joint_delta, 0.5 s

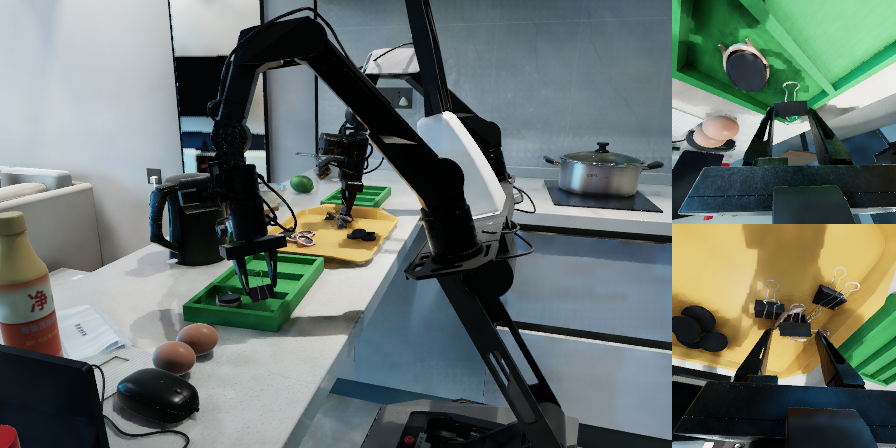R joints 41 127 -75 19 -22 5, 322 -97 59, 18 -8 -98, 53 -83 17, 54. L joints 25 117 -60 25 3 63, 259 472 54, -20 8 -98, -63 -78 7, 41. Camera -152 1132 389, 37 -89 -28, -92 -38 0

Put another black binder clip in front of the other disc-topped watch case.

R487521504475508488498 L496536515455499486492
